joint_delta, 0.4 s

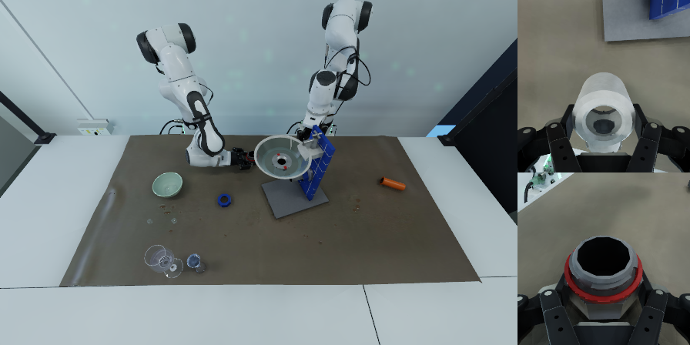R joints 5 14 18 -140 79 117 -151, 327 -38 17, -34 84 -42, 93 37 -1, 67. L joints -13 -31 -19 -149 -9 119 -36, 336 240 140, -1 4 -100, 27 -96 -4, 67. Camera 1044 -33 878, -59 3 -81, 2 100 2

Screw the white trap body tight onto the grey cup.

R500500500500500500500460 L481536423551456502375460
